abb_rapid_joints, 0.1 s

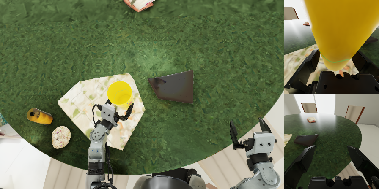R joints -27 -8 -32 -50 -24 72 67, 308 -203 160, 93 27 -26, 27 -96 -2, 82. L joints -8 33 16 -4 -27 14 -29, 338 229 60, 93 -32 -19, -33 -95 0, 74. Camera 145 24 866, 27 16 -95, 19 -97 -11
T_ROB_R: MoveAbsJ [-27.0,-7.5,-31.7,-49.7,-24.2,72.0,66.9], vmax, fine, tool0;
T_ROB_R: g_MoveTo 81.8;
T_ROB_L: MoveAbsJ [-8.1,33.1,15.5,-4.5,-27.5,14.1,-28.8], vmax, fine, tool0;
T_ROB_L: g_MoveTo 74.2;

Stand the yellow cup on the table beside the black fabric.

T_ROB_L: MoveAbsJ [-6.2,31.9,14.2,-8.0,-27.4,14.5,-27.9], vmax, fine, tool0;
T_ROB_L: g_MoveTo 60.0;
